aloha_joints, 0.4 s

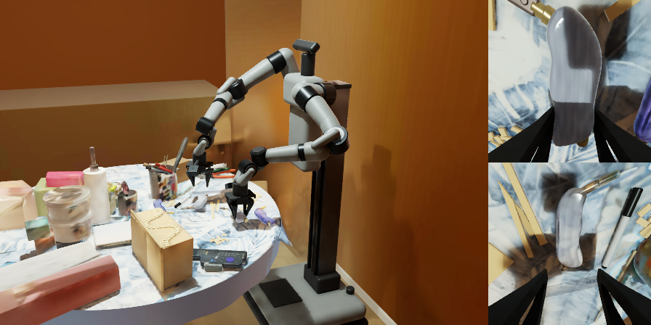R joints -62 -4 -73 -54 43 68 -24, 477 30 79, 0 3 -100, 86 -51 -1, 55. L joints -6 66 -26 -126 -33 37 -75, 390 278 34, 2 1 -100, -100 -6 -2, 41. Camera 908 1767 825, -32 -88 -34, -94 34 0
[-0.112, 1.148, -0.455, -2.196, -0.575, 0.647, -1.306, 0.45, -1.086, -0.062, -1.274, -0.941, 0.746, 1.182, -0.424, 0.61]

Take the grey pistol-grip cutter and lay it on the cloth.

[-0.102, 1.127, -0.467, -2.167, -0.589, 0.625, -1.309, 0.00, -1.063, -0.132, -1.274, -0.852, 0.688, 1.180, -0.458, 0.63]
